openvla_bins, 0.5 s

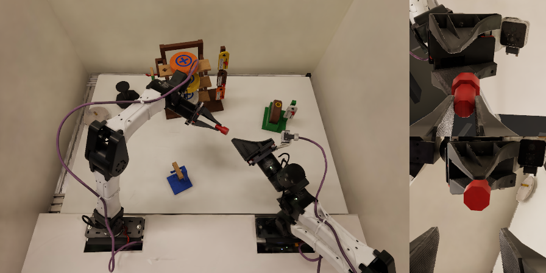R 105 16 780, -55 -80 24, 24 12 96, 45. L 38 -34 814, 85 49 18, 50 -87 3, 15. Camera 964, 1 -50 -86

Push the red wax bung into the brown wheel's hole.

128 128 128 128 128 128 136 128 129 129 127 127 128 0
